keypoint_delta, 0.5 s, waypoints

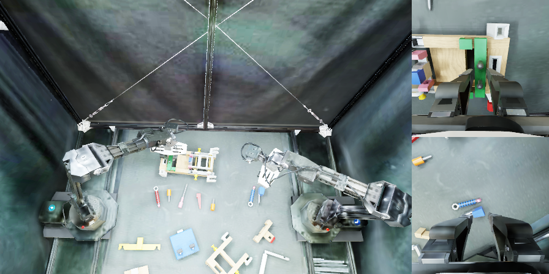R 254 1053 351, -17 98 11, 51 -1 86, 22. L -124 1176 462, 0 100 1, -100 0 9, 18. Camera 1236, 3 90 44, 100 -3 0

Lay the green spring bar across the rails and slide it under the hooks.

R500500500498500497503500504 L508503500514499495486499497
